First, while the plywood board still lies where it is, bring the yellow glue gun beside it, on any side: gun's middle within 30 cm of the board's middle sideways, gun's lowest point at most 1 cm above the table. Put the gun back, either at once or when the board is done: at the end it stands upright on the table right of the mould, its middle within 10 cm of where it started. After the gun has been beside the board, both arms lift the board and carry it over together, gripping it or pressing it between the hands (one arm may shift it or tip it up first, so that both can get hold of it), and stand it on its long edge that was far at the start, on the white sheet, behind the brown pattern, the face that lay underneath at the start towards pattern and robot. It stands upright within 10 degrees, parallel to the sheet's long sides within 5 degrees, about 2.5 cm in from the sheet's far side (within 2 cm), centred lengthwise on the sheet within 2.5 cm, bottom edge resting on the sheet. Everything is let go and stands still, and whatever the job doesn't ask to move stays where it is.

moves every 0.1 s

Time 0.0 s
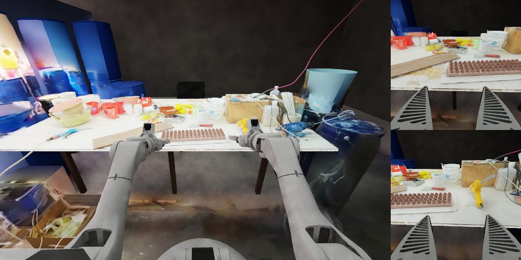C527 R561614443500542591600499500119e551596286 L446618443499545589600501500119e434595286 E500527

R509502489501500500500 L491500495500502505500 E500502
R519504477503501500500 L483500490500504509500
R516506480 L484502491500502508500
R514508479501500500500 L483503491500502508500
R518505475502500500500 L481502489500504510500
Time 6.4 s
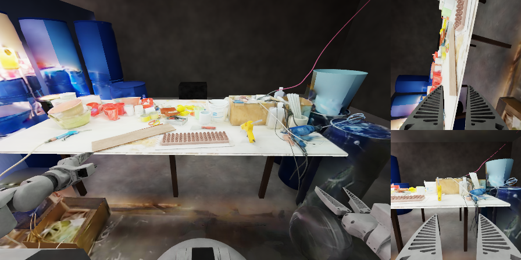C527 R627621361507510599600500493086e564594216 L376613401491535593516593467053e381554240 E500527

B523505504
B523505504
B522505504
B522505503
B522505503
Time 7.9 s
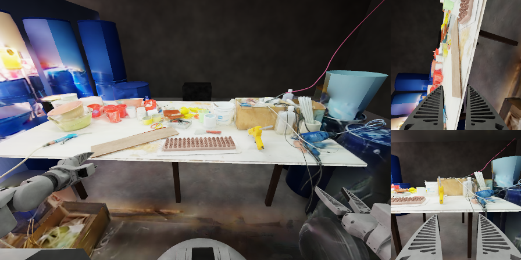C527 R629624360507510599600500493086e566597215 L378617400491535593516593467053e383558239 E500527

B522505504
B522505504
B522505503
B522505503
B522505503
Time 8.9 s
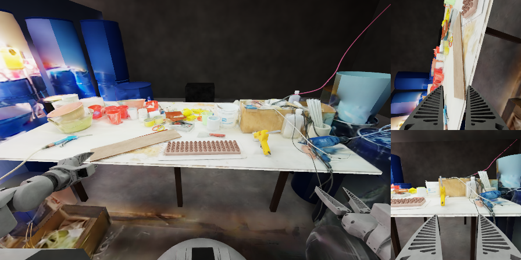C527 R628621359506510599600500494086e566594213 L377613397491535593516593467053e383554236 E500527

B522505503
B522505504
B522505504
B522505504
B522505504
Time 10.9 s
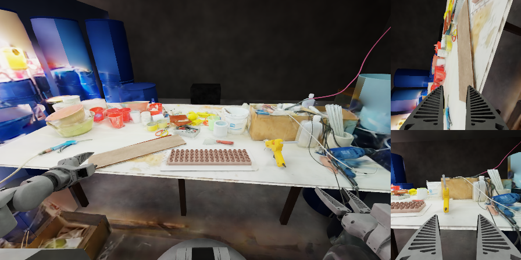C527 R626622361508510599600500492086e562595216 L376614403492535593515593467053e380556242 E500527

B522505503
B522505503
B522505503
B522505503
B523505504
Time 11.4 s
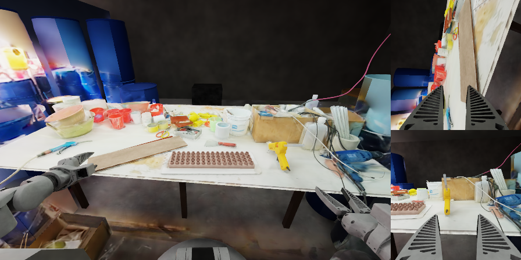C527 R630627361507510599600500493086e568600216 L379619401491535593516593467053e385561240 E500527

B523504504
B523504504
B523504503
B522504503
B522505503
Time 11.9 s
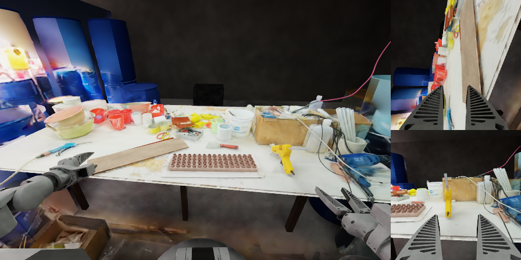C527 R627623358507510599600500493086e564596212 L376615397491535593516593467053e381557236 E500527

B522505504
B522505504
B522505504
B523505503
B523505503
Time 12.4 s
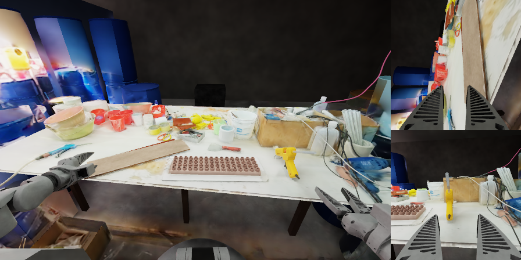C528 R626626361508510599600500492086e562599217 L376618404492535593515593467053e379560243 E500527

B523504503
B523504504
B522504504
B522505504
B522505504
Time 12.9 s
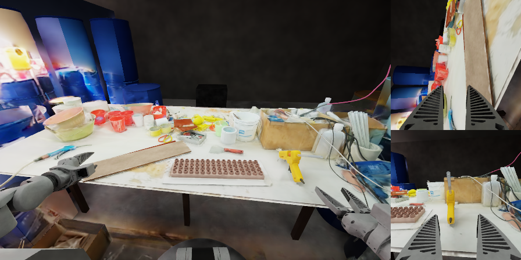C527 R628624361508510599600500492086e564598216 L377617403492535593515593467053e381558242 E500527

B522505503
B523505503
B523504503
B523504504
B523504504
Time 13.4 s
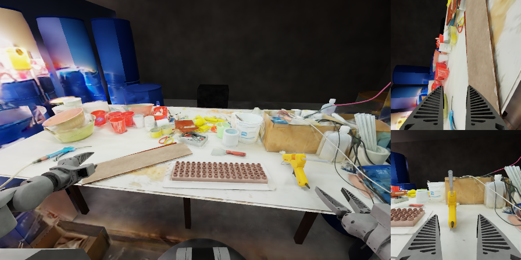C527 R623623362507510599600500493086e560597217 L372616402491535593516593467053e377557241 E500527

B522505504
B522505504
B522505503
B522505503
B523504503
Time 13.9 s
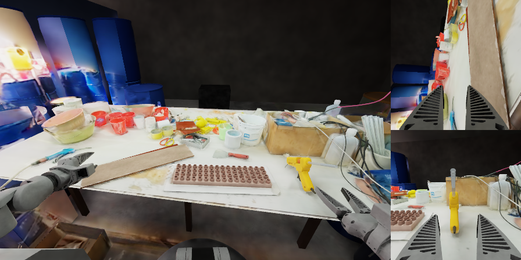C527 R624623363507510599600500493086e561596218 L373615404491535593516593467053e378557243 E500527

B523504504
B523504504
B523504504
B518504503
B513503501
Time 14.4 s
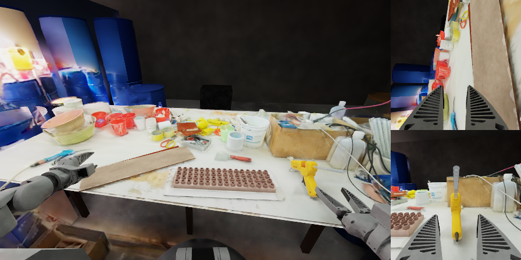C527 R626628357507510599600500493086e562601212 L375620398492535593515593467053e379562237 E500527

B508503500
hold
hold
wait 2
R500503512
R501506523501499499500
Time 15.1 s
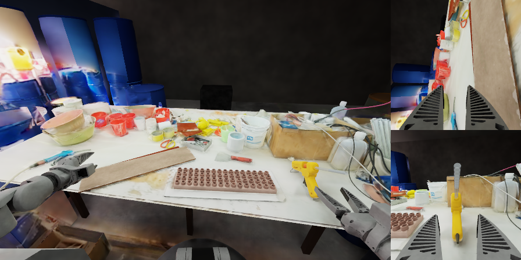C527 R626629358507511599600500493086e563602214 L375620398492535593515593467053e379562237 E500527

R501507534
R501506538
R501503532
R502502532
R502504536
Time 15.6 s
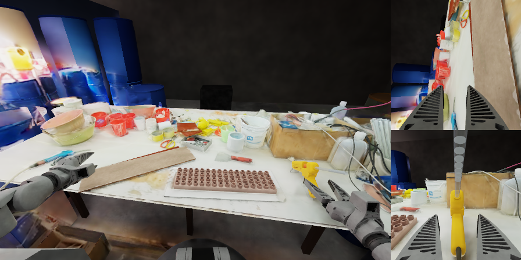C527 R626633373506510599600500493086e566605226 L375620398492535593515593467053e379562237 E500527

R501501526
R501499524
R501502528500499500500
R501501526
R501499520
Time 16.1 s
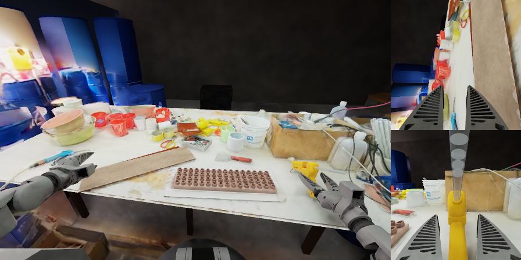C527 R627634385506509599600500494086e569607236 L375620398492535593515593467053e379562237 E500527

R499499511500500500460
R499499505500500500460
R500500502500500500460
R500500503500500500460
R499500503500500500465
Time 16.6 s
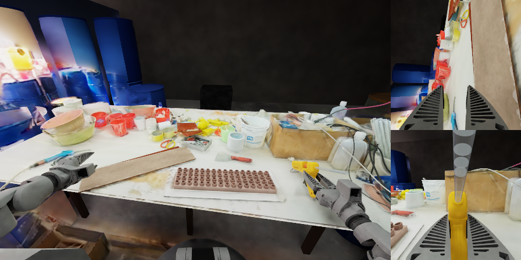C527 R627634386506509599600500494036e569607238 L375620398492535593515593467053e379562237 E500527

R499500502500500500465
R499500502500500500465
R499489502
R499479502
R500468500
R502464499
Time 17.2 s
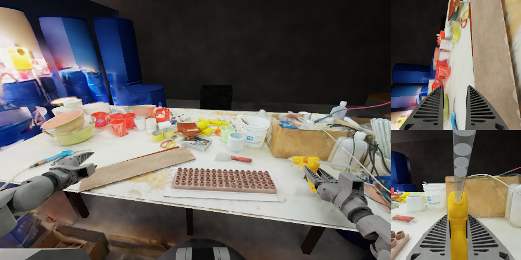C527 R626625387506509599600500494036e569607236 L375620398492535593515593467053e379562237 E500527

R501470499
R501480499
R502491499
R502495499
R501498499
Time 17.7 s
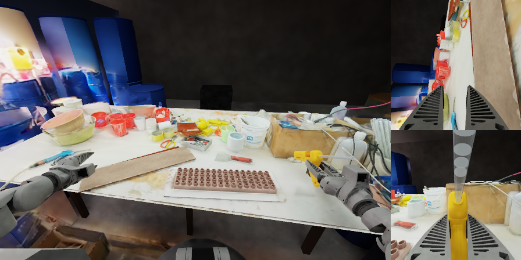C527 R626619387506510599600500494036e570606234 L375620398492535593515593467053e379562237 E500527

R502498499
R502499499
R501499499
R501498499
R502498499
R502498500
R502499500
hold
R501498500
R501498500
R501498500
R501498500
R501498500
R501498500
R501498500
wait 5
R486500500500497500490
R472500501500494500490
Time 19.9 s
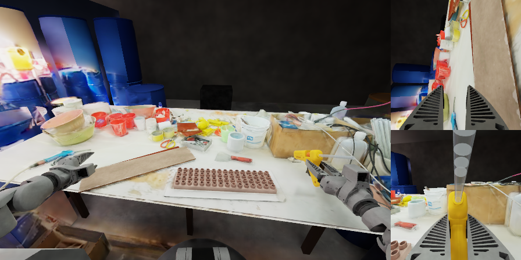C527 R624618387504509599600500496036e570606234 L375620398492535593515593467053e379562237 E500527

R461501502500493500490
R460500502500493500490
R459501502500493499490
R475502501499495499490
R475501500500495500490
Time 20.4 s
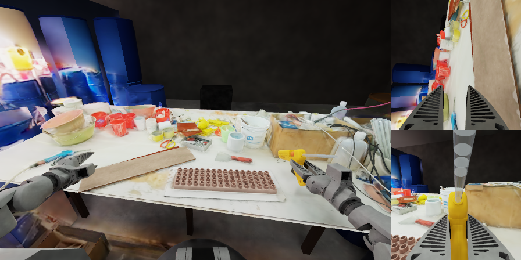C527 R609618388494509599600500506036e568606231 L375620398492535593515593467053e379562237 E500527

R467501501500494500490
R459500502500492500490
R474500501500495500490
R474501502500495500490
R466502503500494499490
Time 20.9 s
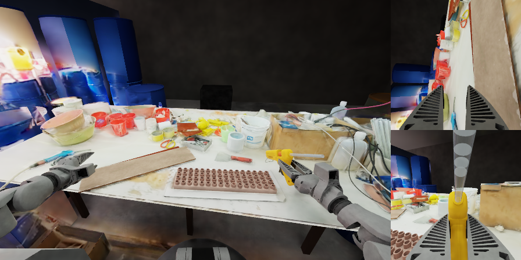C527 R593618389484509598599500516036e567606230 L375620398492535593515593467053e379562237 E500527

R460501504500493499490
R475500502500495500490
R475499503500495500490
R467500506500494500490
R460499508500492500490
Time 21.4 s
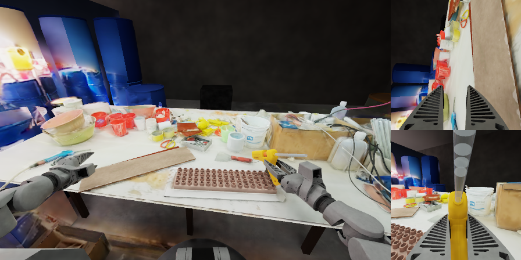C527 R578619390475510596597500525036e566606230 L375620398492535593515593467053e379562237 E500527

R475497506500495500490
R475498507500495499490
R467499508501494499490
R461498509501493500490
R476497506501495500490
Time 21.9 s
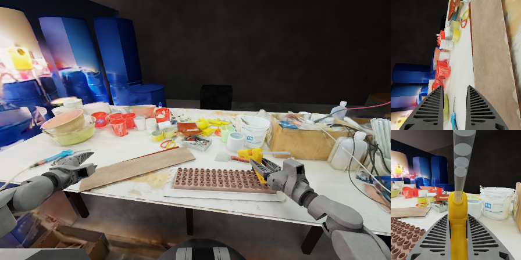C527 R563619393466510594594500534036e565607233 L375620398492535593515593467053e379562237 E500527

R475497507500495500490
R468499508500494499490
R461498509501492499490
R476498506501495500490
R475496507501495500490
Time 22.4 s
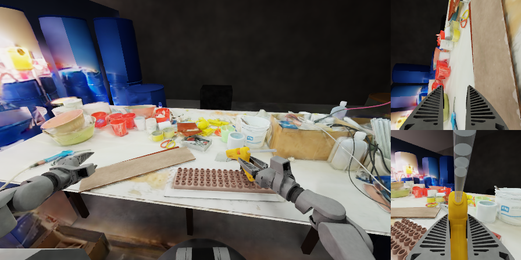C527 R550619395458510590591500543036e565607237 L375620398492535593515593467053e379562237 E500527

R467497507501494500490
R461497508500493500490
R476498506500495499490
R475497505501495499490
R467499504501494500490
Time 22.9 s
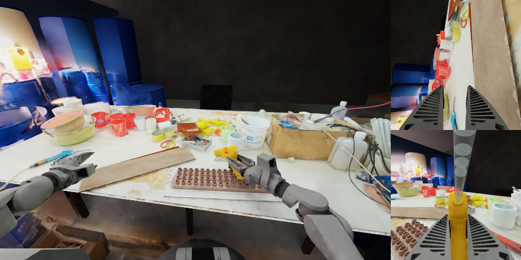C527 R536619397450510586586500551036e564607241 L375620398492535593515593467053e379562237 E500527

R460497504501492500490
R475496504501495500490
R475496503501495500490
R467498502500494500490
R460497501500493500490
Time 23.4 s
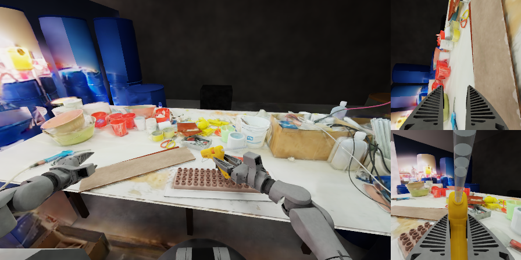C527 R520619398441510580581500559036e562608245 L375620398492535593515593467054e379562237 E500527

R475497502501496499490
R474498502501495499490
R466498501501494500490
R460496501501493500490
R475495502501495500490
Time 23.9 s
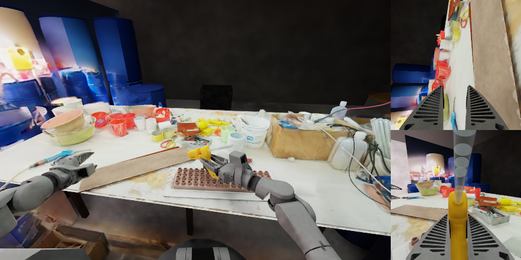C527 R506619398434510575575500566036e560607249 L375620398492535593515593467054e379562237 E500527

R475495502501495500490
R466497501500494500490
R459497501500492500490
R475497502501495500490
R475496501501495500490
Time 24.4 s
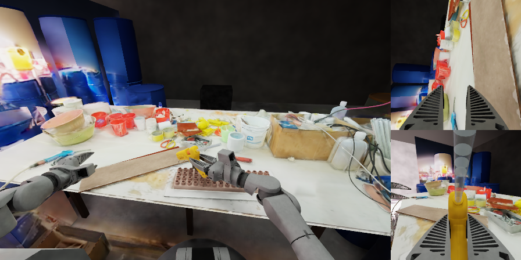C527 R492619398428511568569500573036e558607255 L375620398492535593515593467054e379562237 E500527

R466496499501494500490
R459496499501493500490
R474495500501495500490
R475494496501495500490
R469496491501495500490
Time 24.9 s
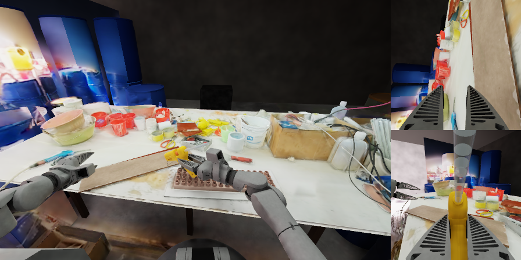C527 R478619396422511562562500578036e555606259 L375620398492535593515593467054e379562237 E500527

R462497487501494500490
R464497485501494500490
R465496484501494500490
R465496483501494500490
R476496489501496500490
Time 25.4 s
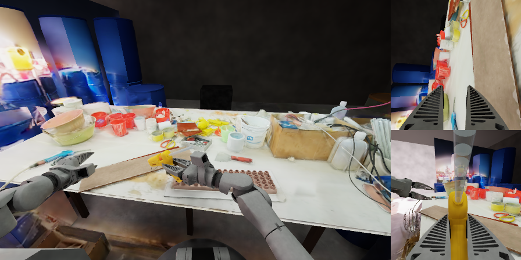C527 R462619388417511554555500584036e551606259 L375620398492535593515593467054e379562237 E500527

R476496489501496500490
R470497485501495500490
R465497482501494501490
R477496489501496501490
R477497489501496500490
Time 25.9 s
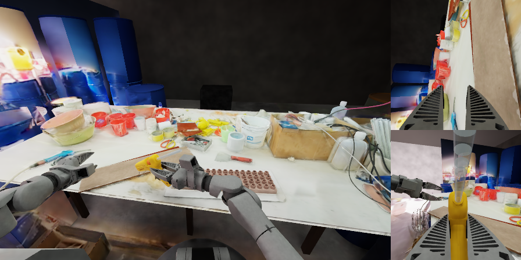C527 R450619381413510549549500587036e548605258 L375620398492535593515593467054e379562237 E500527

R470498484501495500490
R467499483501494500490
R474507488501495500490
R480514491501497500490
R486511493
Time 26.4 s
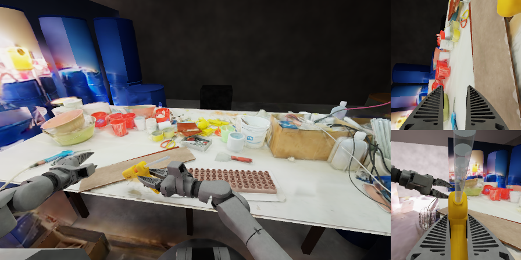C527 R439623375410510543543500590036e545604259 L375620398492535593515593467054e379562237 E500527

R492510498
R496511500
R497512500
R496508500
R496506500
